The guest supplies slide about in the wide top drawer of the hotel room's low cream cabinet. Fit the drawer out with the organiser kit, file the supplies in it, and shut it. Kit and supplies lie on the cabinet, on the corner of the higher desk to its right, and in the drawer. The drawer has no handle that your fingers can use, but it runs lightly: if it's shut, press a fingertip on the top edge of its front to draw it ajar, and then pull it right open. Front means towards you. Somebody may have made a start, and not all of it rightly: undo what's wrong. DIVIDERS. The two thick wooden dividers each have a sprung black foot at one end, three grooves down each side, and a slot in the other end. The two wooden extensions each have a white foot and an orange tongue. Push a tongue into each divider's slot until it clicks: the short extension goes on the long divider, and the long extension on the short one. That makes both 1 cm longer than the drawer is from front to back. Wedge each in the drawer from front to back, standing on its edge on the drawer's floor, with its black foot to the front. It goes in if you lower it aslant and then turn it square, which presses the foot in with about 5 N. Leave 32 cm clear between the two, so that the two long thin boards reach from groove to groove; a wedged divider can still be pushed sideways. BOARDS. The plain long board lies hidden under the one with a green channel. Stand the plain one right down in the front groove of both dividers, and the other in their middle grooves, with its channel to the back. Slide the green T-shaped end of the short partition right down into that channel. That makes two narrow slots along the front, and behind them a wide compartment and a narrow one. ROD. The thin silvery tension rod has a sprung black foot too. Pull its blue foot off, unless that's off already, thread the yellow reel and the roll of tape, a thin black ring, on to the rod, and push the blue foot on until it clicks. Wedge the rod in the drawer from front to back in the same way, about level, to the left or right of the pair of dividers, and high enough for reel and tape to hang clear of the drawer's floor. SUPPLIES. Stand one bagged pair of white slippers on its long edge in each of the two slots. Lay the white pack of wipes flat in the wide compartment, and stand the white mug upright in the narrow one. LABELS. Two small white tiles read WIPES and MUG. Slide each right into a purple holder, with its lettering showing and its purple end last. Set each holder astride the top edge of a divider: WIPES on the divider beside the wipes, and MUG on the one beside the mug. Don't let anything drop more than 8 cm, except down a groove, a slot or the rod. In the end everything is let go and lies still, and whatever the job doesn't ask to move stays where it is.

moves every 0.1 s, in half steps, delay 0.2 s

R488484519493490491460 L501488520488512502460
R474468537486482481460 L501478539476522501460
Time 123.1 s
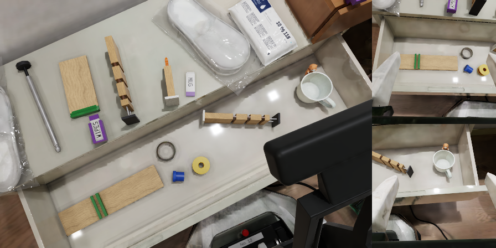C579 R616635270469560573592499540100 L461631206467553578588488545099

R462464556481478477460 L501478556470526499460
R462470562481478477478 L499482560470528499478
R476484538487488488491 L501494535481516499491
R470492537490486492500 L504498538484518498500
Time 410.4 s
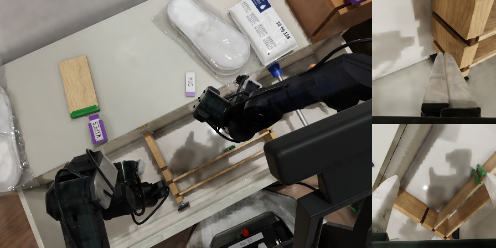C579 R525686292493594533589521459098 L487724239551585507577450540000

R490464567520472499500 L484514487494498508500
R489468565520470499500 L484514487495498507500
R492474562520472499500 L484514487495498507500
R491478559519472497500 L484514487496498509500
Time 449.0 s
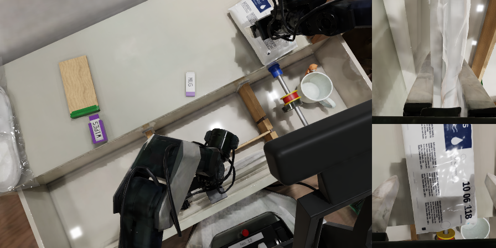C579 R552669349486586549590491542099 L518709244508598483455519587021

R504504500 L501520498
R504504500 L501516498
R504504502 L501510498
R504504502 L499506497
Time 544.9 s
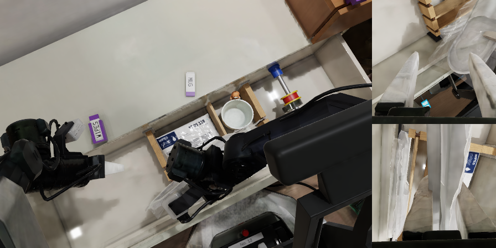C579 R506681249475597497439487578022 L459664256545589510587454516056

R538532524499520480490 L480514537512490529500
R527522520500514485490 L489510528509494519500
R528528522502514484490 L491510527508494518500
R534532523501518481490 L480514537510490528500
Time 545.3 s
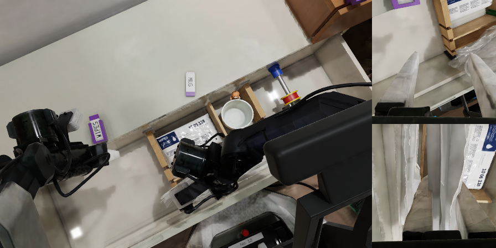C579 R513687252486599498444494583022 L456666262532593518592465518056

R525524519501514487490 L490510529509494519500
R514530519501510492490 L493510523507496516500
R505532513502508496490 L488512525507494520500
R504532510502508496490 L491510527508494518500
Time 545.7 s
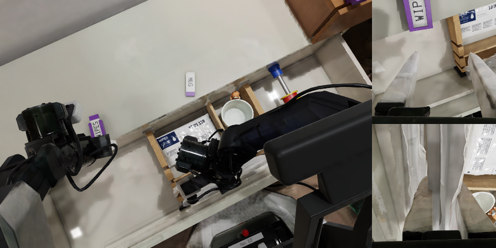C579 R520694254499600499451501587022 L452668269514596525595480522056

R503528510502506496490 L496512516504496512500
R496512509 L495512513504496512500
R492498510 L494510515504496512500
R491494507 L497510512503496510500
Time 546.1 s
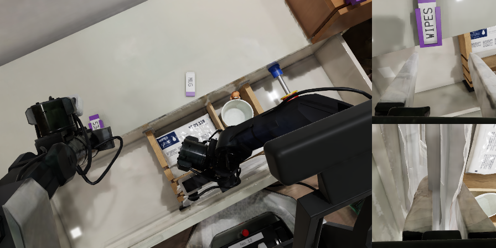C579 R522700255503600499452503588022 L449669273503595530596489525056

R490494509 L497510512503496508500
R490494509 L495508511503496508500
R490494509 L496508509501496509500
R491494507 L496508509501498509500
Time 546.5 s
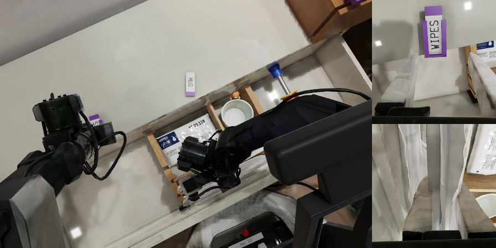C579 R522701255503600499452503588022 L448670276494594533596496528056

R490494509 L500506506
R491494507 L500502504
R493494508
R493494506
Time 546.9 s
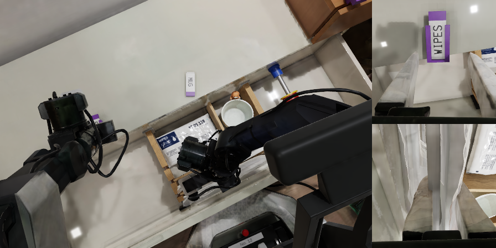C579 R522701255503600499453503588022 L447671277490594533596500529056

R494494504
R493494506
R493494506
R494496504
R493494506
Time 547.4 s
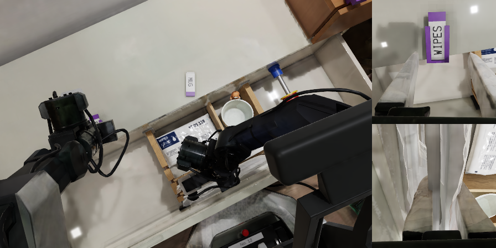C579 R522701255503600499453502588022 L447671277490594533596500529056

R494496504
R494494504
R493494506
R493494506
R494494504
R494496504
R493496506
R493496506
R494494504
R494496504
R494496504
R493496506
R494496504
R494496504
R496496505
R496496505
R494494504
R494494504
R494496504
R496496505
R496496505
R494494504
R493494506
R493494506
R494494504
R494496504
R493500508500504504490
R490506509501506507490
R489508511502506505490
R491506507500506504490
R491508505
R494512504
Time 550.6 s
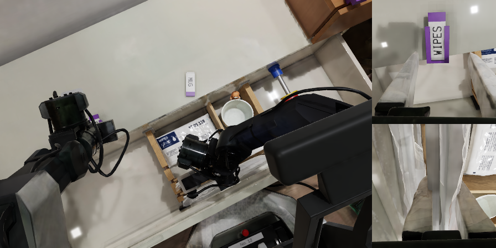C579 R521702256501600500455500589022 L447671277490594533596500529056

R497514501
R497514501
R496514500
R495512502
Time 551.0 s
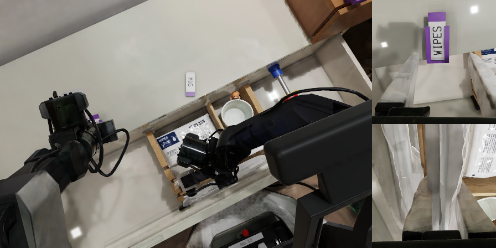C579 R520704257500600500456500590022 L447671277490594533596500529056

R495512502
R492512503
R492512503
R492514503
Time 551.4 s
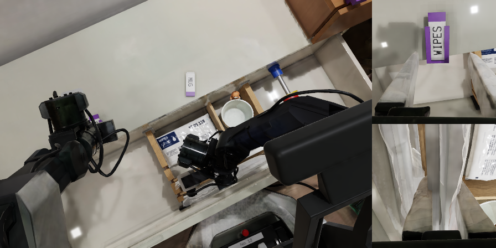C579 R521707256500600500457500590022 L447671277490594533596500529056

R494514504
R494510504
R492510503
R490510503
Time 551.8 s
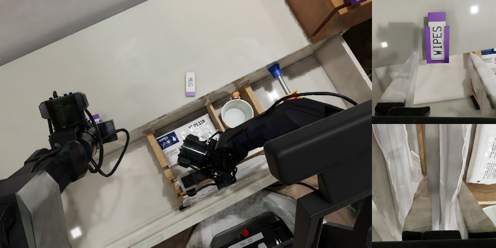C579 R521710256500600500457501590022 L447671277490594533596500529056

R492514503
R495514502
R494514504
R492510503
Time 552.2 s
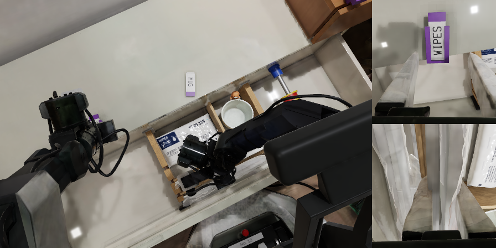C579 R520713256500600500457500590022 L447671277490594533596500529056

R492510503
R492512503
R492514503
R494514504
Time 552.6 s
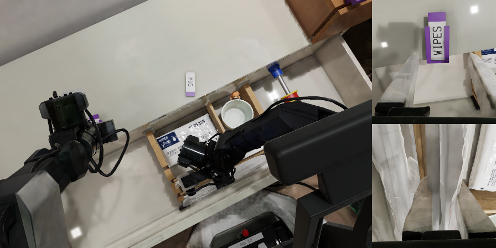C579 R520715256500600500457500590022 L447671277490594533596500529056

R494512504
R492510503
R492504503
R492500503
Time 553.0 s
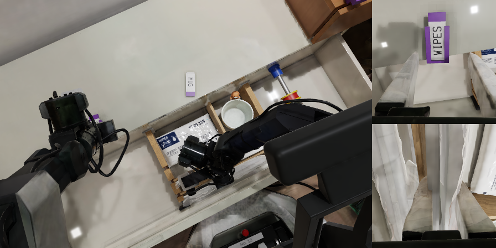C579 R521718256500600500457501590022 L447671277490594533596500529056

R492498503
R492498503
R492498503
R494498504
R494498504
R497498503
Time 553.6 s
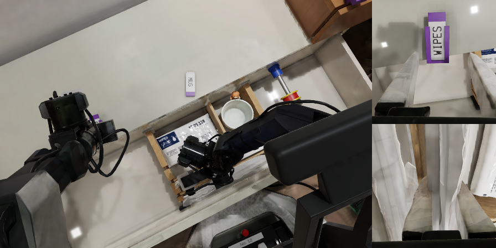C579 R520719256500600500457500590022 L447671277490594533596500529056

R497498503
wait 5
R499498502502500501519 L495522502500498500500
R499500502500500500519 L491544505500496500500
R497470501500502500513 L491552501498496499500
R497440503 L493546497498496499500
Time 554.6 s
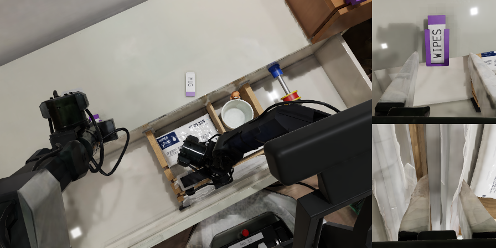C579 R519719257499600500457500590038 L447674279490593534595500530056

R494432504501502503500 L492532499
R499430508502504505500 L494530500
R516432513501508503500 L496534500
R517444511499506502500 L498530499
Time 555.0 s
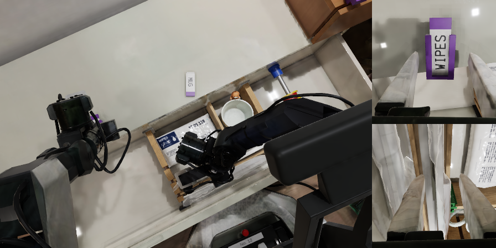C579 R519707258497600500458499591039 L445681279489593534595500532056

R524452527502514505516 L498516499
R535458536503522508516 L497502501
R547458543502524505509 L497498503
R533474531501514503500 L497498503
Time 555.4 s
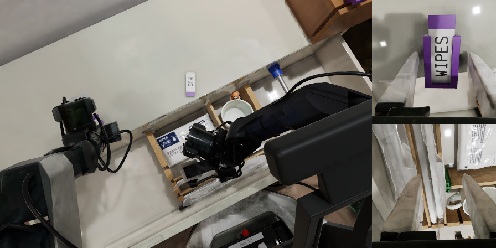C579 R523698263494600502467496594054 L446685279489594533595500532056

R532474528501514503500 L497498501501498498460
R538468533502520505500 L496498498500498500460
R547458543501524507500 L496498498500500500460
R529468534501516507500 L498500499500500500467
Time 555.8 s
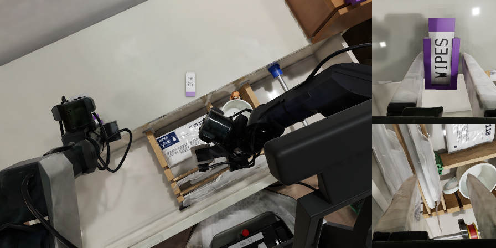C579 R529692269491600504478494597056 L445685279489594533595500532038

R531472530502516505500 L497500497500500500467
R539468531502520505500 L498498499500500500466
R550460542502524505500
R530468532502516505500
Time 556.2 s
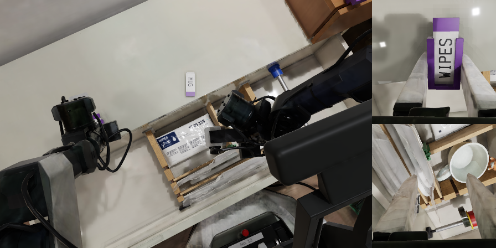C579 R535686276487599507492492599056 L445685280489594533595500532034

R532472528502516505500
R539468531502520505500
R549460544502524505500
R530468532502516505500
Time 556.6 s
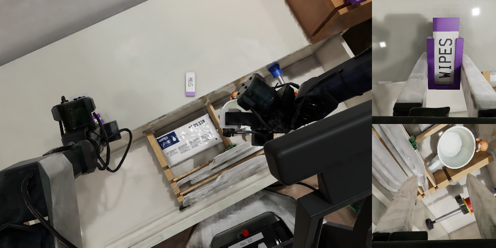C579 R542680283485598510505490599056 L445685280489594533595500532034

R532472528502516505500
R539468531501520507500
R549460544501524507500
R532470533502516505500
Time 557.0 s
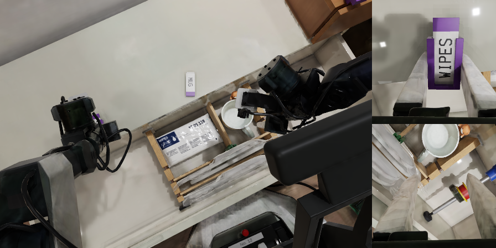C579 R550672291482597514520489597056 L445685279489594533595500532034

R534472529503516503500 L508488497
R541470532500520504500 L518476494
R549460544501524507500 L524466495
R531470530504518506500 L519476497
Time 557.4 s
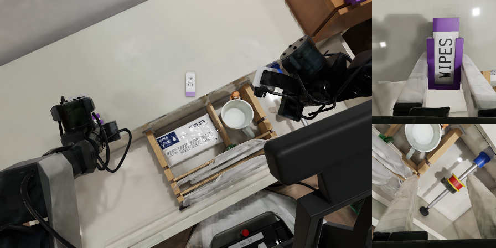C579 R557666299480596518533489594056 L446683279489594533595500532034

R532474526503516503500 L535492484500498500490
R541472532500520504500 L553504470498494499490
R551462545501526507500 L571506464499496497490
R531470530502516505500 L545500480
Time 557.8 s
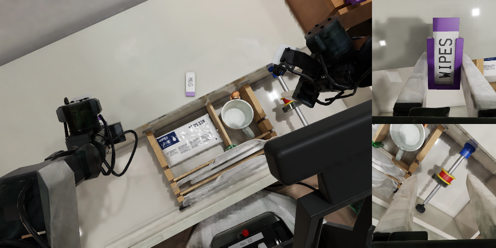C579 R564660306479595523546489588056 L452681276488594532594500535034

R531474530502516505500 L543508479500496500490
R537470537501522507500 L549516475502492501490
R549462548504528506500 L568526465501494498490
R544456551505526509500 L562540471
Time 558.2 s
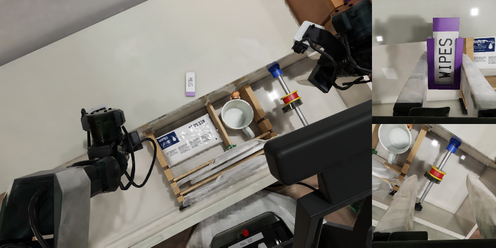C579 R571654313478594527558491581056 L461683271486593533592500539034

R545460549505526509500 L558554479498498499490
R545464549503526508500 L555560482497496501490
R527478528503516503500 L537538485
R527478528503516503500 L534538490498500499490
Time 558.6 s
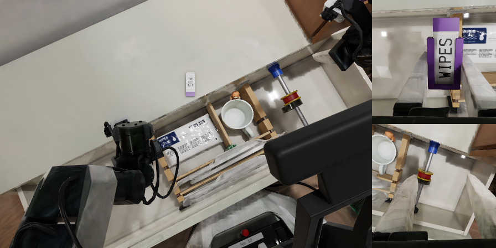C579 R579646323477592533572493569056 L472691268485593533590500543034

R533474535501522507500 L538546498
R543466548503526508500 L549564492498498499490
R526476530505516504500 L533544492
R528478533503518503500 L520544498
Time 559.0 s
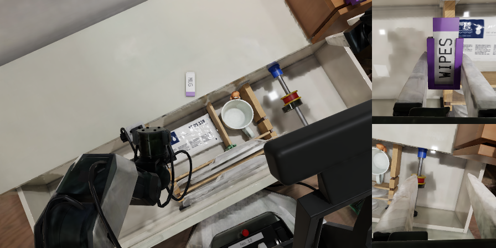C579 R585642330478590537581495558056 L479700266485594532589500545034

R532476539501522507500 L513546505
R536474545504524506500 L513556499
R524488525501514503500 L510540496
R518496518500512504500 L504514502
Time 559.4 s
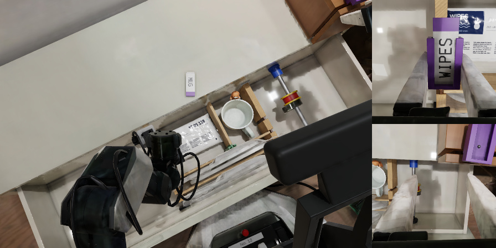C579 R590637336480588542587497548056 L482708266485594532590499544034

R518496520500512504500 L500500506
R518494520501512503500 L500496506
R514494519499510502500 L500496504
R510498513499508502500 L500498504
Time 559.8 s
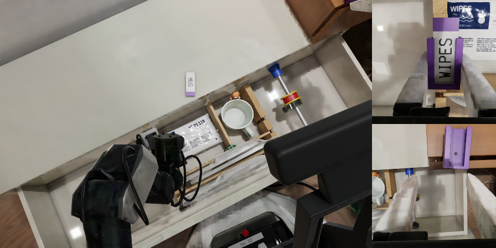C579 R594634341481587545591498541056 L483712264485594530590500544034

R508500512499508502500 L500496504
R509498510498506504500 L500496504
R509498510498506504500 L500496504
R511498509499508502500 L500498504
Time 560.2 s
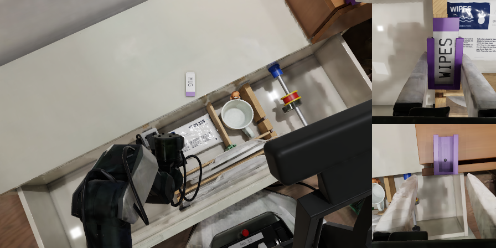C579 R596633344482587547593500536056 L483712265485594530590500544034

R507502505 L500496504
R502504501 L500498504
R501504498 L500498504
R501504498 L498498504
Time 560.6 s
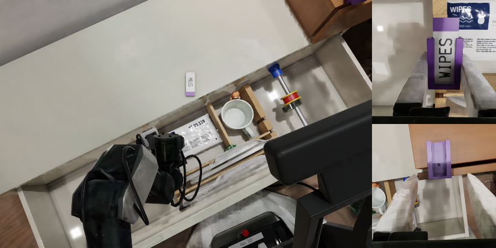C579 R598632346483586548595501533056 L483712265485594531590500544034

R501504498
R499504497
R499504497
R501504498
R501504498
hold
R501504498
R501504498
hold
L498502499506498492490
L494506498509498484490
L489510489503498486490
L488510487503498486490
L492512488508498481490
